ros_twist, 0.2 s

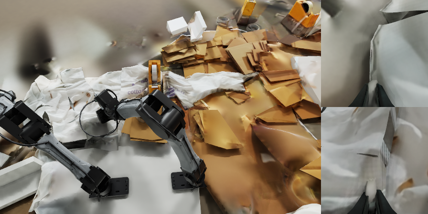R 341 213 45, 42 52 -74, 58 -78 -22, 9. L 395 636 40, 47 25 -85, 47 -88 0, 9. Camera -185 -38 838, 56 -4 -82, -9 -100 -1

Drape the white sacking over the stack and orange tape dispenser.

right_twist: {linear: {x: -0.023, y: -0.009, z: 0.052}, angular: {x: 0.00, y: -0.01, z: -0.04}}
right_gripper: {position: 0.000}
left_twist: {linear: {x: -0.009, y: -0.012, z: 0.079}, angular: {x: 0.03, y: -0.08, z: -0.05}}
left_gripper: {position: 0.000}
